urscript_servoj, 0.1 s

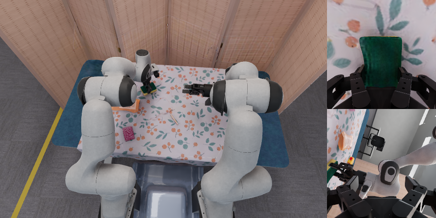R joints 10 31 -22 -122 90 76 53, 525 -84 217, 4 100 3, -34 -1 94, 85. L joints -1 43 -7 -97 8 140 3, 663 154 26, -1 0 -100, -87 -49 1, 53. Camera -136 12 1105, 51 2 -86, 3 -100 0
servoj([0.1685, 0.5410, -0.3757, -2.1327, 1.5664, 1.3221, 0.9263]) # right
rq_move(0) # right
servoj([-0.0259, 0.7552, -0.1277, -1.7014, 0.1345, 2.4431, 0.0541]) # left
rq_move(96) # left

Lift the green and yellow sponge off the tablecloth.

servoj([-0.0098, 0.7047, -0.1440, -1.7196, 0.1130, 2.4054, 0.0657]) # left
rq_move(166) # left
